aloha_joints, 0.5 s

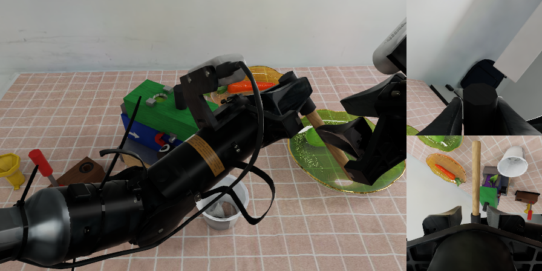R joints 33 57 -58 -5 41 -16, 263 -135 297, 70 38 -60, -64 70 -31, 41. L joints -50 92 -52 2 -48 -42, 301 -87 311, 59 -79 18, -70 -39 60, 20. Camera 13 19 529, 70 1 -71, -1 -100 -3
[-0.873, 1.609, -0.907, 0.043, -0.832, -0.726, 0.20, 0.572, 0.998, -1.015, -0.087, 0.712, -0.271, 0.40]

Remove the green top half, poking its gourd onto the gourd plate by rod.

[-0.873, 1.609, -0.907, 0.043, -0.838, -0.726, 0.00, 0.574, 0.988, -1.017, -0.080, 0.732, -0.278, 0.42]
